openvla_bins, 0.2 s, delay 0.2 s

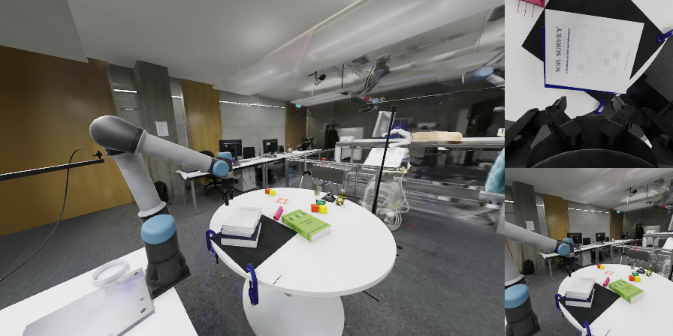R -142 207 930, 6 98 21, -15 21 -97, 85. Camera 590, -5 -98 -20

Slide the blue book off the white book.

124 133 131 128 130 128 255
